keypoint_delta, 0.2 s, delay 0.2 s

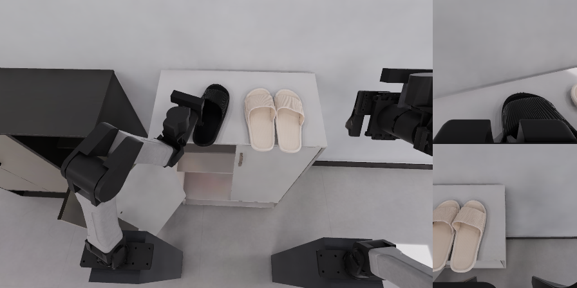R 354 525 318, 3 68 74, 100 0 -4, 73. L -69 696 515, 30 12 95, 95 8 -31, 4. Camera 736, -1 89 46, 100 1 0

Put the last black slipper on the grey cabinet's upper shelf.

R500500500496500500505500500 L493469490493513499502514497
